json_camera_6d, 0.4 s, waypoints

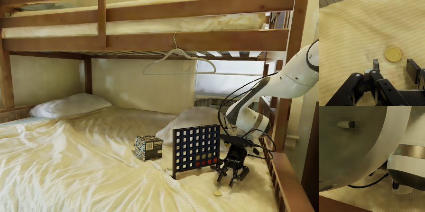R 272 318 810, -52 74 -44, -71 -8 70, 48. Camera 572, 4 -98 -19
{"arm": {"position": [0.272, 0.318, 0.810], "rotation": [-0.480, -0.672, -0.564, -0.708, -0.083, 0.701], "gripper": 0.048}}

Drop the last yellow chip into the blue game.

{"arm": {"position": [0.262, 0.313, 0.813], "rotation": [-0.455, -0.714, -0.532, -0.691, -0.095, 0.717], "gripper": 0.047}}
